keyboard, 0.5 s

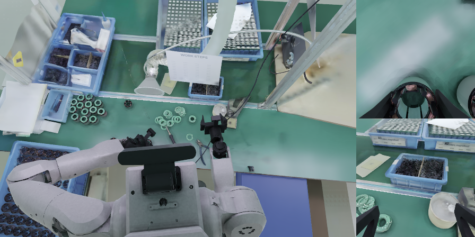R 166 1129 429, -9 33 94, 100 -2 10, 89. L -187 1278 319, 29 91 29, 71 0 -70, 46. Camera 1306, -1 94 35, 100 1 0

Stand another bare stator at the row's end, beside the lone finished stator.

L> r12 z17
